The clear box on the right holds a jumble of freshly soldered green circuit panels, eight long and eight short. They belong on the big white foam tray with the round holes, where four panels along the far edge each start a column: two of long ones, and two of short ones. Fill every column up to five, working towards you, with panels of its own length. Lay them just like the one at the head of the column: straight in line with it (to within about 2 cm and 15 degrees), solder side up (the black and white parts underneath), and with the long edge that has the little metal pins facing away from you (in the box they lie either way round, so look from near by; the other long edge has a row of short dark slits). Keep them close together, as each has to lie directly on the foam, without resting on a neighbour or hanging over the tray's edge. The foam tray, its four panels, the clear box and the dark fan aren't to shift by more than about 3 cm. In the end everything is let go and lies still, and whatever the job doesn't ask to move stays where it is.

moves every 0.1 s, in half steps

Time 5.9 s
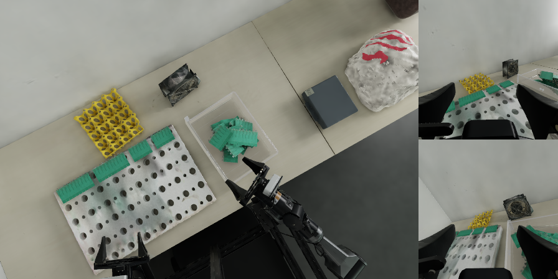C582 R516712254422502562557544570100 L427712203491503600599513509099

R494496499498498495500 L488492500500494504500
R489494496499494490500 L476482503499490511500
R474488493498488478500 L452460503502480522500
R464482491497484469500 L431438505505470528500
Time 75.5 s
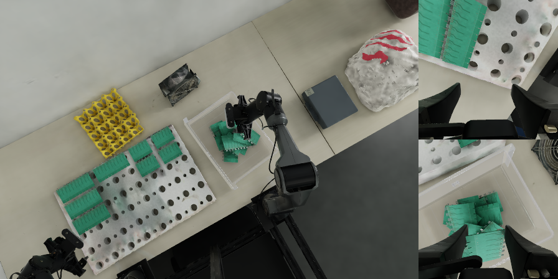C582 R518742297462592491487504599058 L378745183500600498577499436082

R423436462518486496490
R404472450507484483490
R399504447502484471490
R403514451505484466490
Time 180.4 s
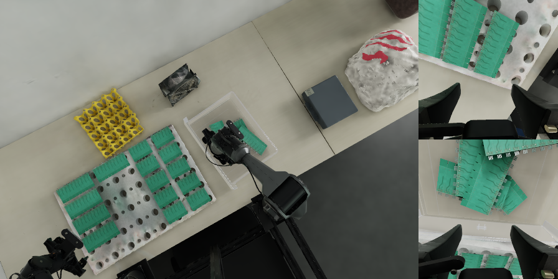C582 R503753276492600497559502420078 L378745183501600499577499437082

R553508561496568507500
R548516549495554504500
R535520531495536504500
R525522521496524503500
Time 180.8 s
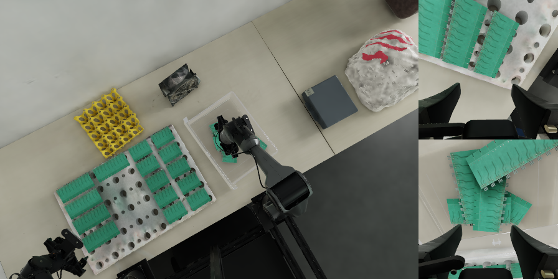C582 R510755285489599499535503406078 L378745183501600499577499437082

R515516506496512503500
R510512499496506500500
R508508493496504500500
R507506492496504500500
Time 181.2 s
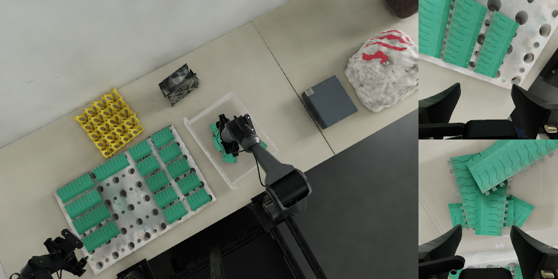C582 R511756286488599500533503406078 L378745183501600499577499437082

R507506492496504500500
R507506492
R506504494
R503504495
hold
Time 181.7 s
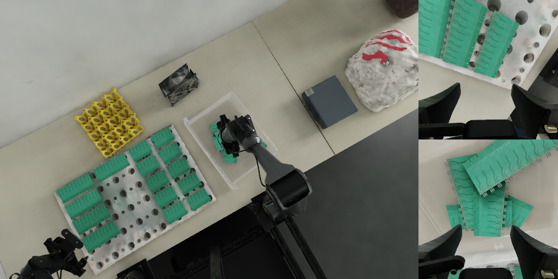C582 R512757285488599499531502405078 L378745183501600499577499437082

hold
hold
hold
R499510502499500502495
R501522503497500501495
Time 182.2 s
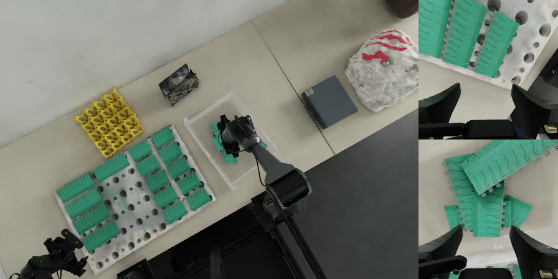C582 R512757285488599498531502405076 L378745183501600499577499437082

R499534502
R495542502
R493538501
R493534501
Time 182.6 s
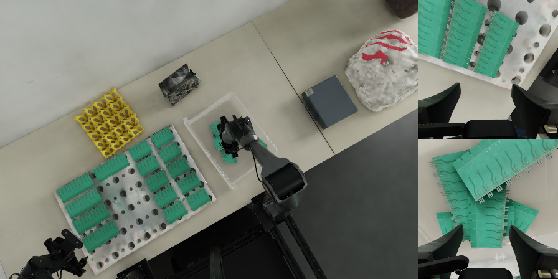C582 R512764285488599496529500404074 L378745183501600499577499437082

R492522498
R492514498
R494506499
R494502499
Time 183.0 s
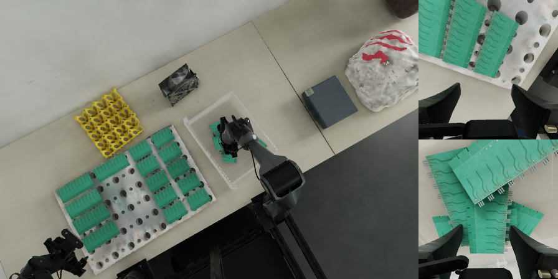C582 R512767285488599497528500404074 L378745183501600499577499437082

R495500497
R494500499
R494500499
R495500497
hold
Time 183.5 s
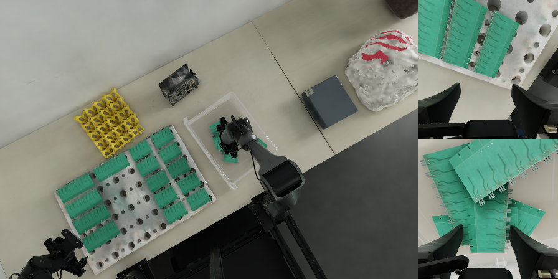C582 R511767285488599497530501405074 L378745183501600499577499437082

hold
hold
hold
hold
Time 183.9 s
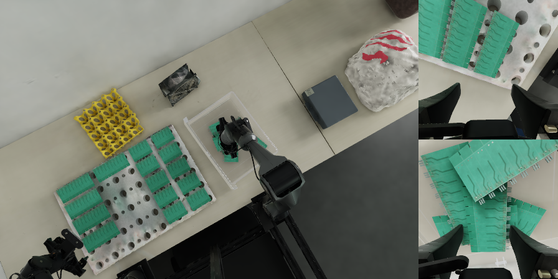C582 R511767285488599497530501405074 L378745183501600499577499437082

R500500500500500500477
R500500500500500500477
R501500498498500499489
R500500500500500500492
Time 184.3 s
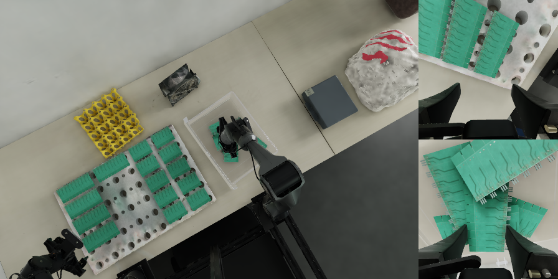C582 R511767285488599498530502405060 L378745183501600499577499437082

R500500500500500500492
R500500500500500500491
R496494498498500504490
R493488496495500509490
R486476492491500520490
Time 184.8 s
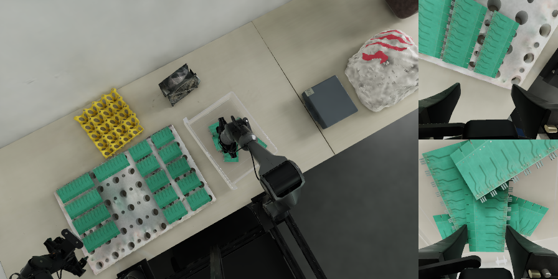C582 R510766285485599496531501405060 L378745183501600499577499437082

R482464488488502530490
R475454479485502535490
R472450473485502535490
R468454467490498526490
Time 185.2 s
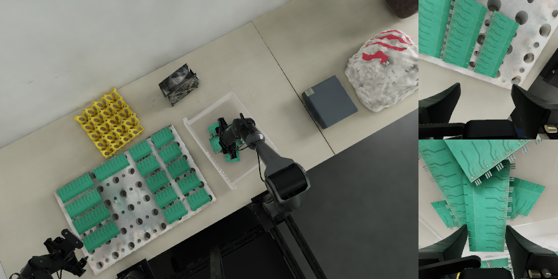C582 R506761281468594489531499405060 L378745183501600499577499437082

R465458465495496518490
R458456463500490504490
R451450460502482496490
R466460474503488495490
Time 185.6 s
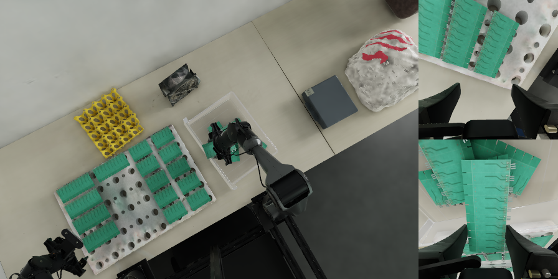C582 R498755274466593485537498407060 L378745183501600499577499437082

R485472494504494497490
R498484504
R501486507
R500486509
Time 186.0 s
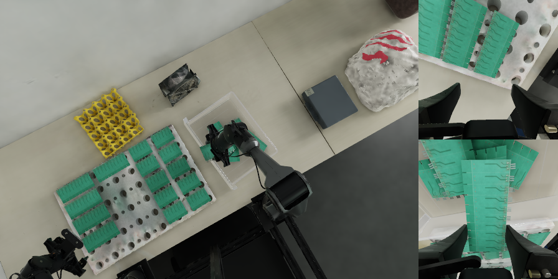C582 R497754273467593484538498408060 L378745183501600499577499437082

R500486509
R499490506
R500494504
hold
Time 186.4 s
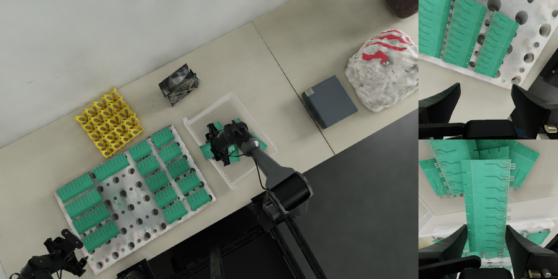C582 R497752274467593485539499408060 L378745183501600499577499437082

hold
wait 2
R492492493503492495490
R482486488505482491490
R463478475510464485490
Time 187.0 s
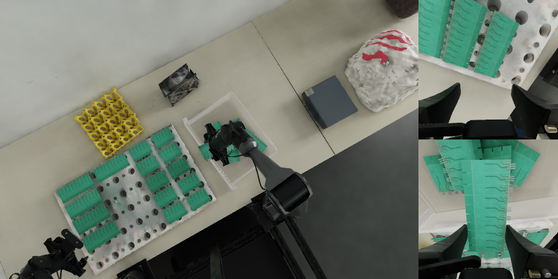C582 R495750274470594486544500410060 L378745183501600499577499437082

R449474465515450481490
R436484458520430481490
R431496455520418484490
R432506453519408490490
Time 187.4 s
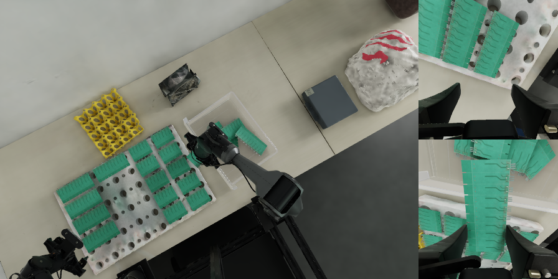C582 R484746267483598488575505434060 L378745183501600499577499437082

R432508453519402494490
R435510453517400498490
R435510453516398500490
R435512448515398501490
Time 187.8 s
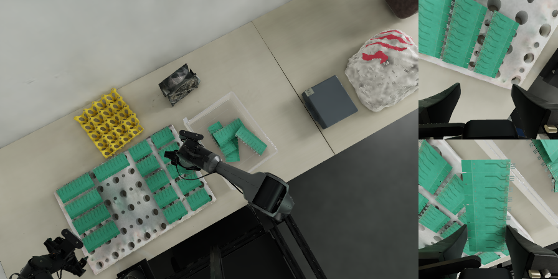C582 R473746260489599491598510484060 L378745183501600499577499437082

R437512445515398501490
R440512439514398503490
R441512438514398503490
R443512434514398503490
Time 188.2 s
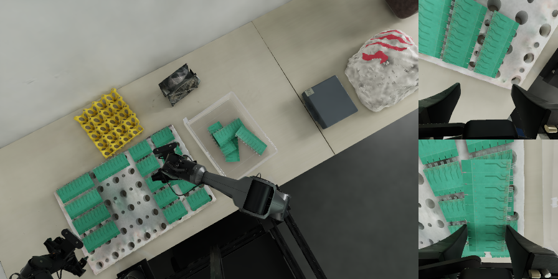C582 R462747250490599493591512540060 L378745183501600499577499437082

R444514432514398503490
R446514427514398503490
R447516423514396503490
R449516419514396503490
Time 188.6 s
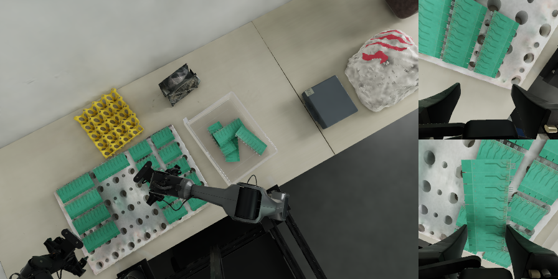C582 R453748238491599495554509584060 L378745183501600499577499437082

R451516416514398503490
R453518410516398504490
R455520407516398504490
R457524399517398502490
